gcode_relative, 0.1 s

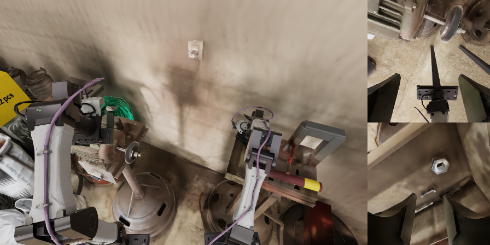R 472 -405 951, 27 -1 -96, 57 -80 17, 41. L 269 256 1309, 47 -1 -88, 0 -100 1, 87. Camera -92 -43 1823, 65 1 -76, -1 -100 -2

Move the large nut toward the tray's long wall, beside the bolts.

T1 G91 G1 X5.7 Y-1.0 Z0.5 A-0.5 B-1.5 C8.1 S42.4
